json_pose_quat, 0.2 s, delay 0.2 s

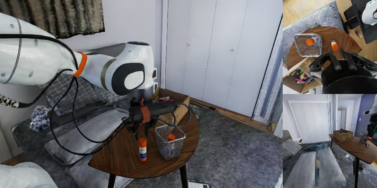R 378 -15 120, 0 0 -100, -83 56 0, 38. Camera -59 -337 570, 72 52 -45, 58 -82 -2
{"arm": {"position": [0.378, -0.015, 0.120], "rotation": [0.001, -0.470, 0.883, 0.001], "gripper": 0.038}}

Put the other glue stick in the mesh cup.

{"arm": {"position": [0.378, -0.017, 0.110], "rotation": [0.000, -0.474, 0.881, 0.001], "gripper": 0.054}}
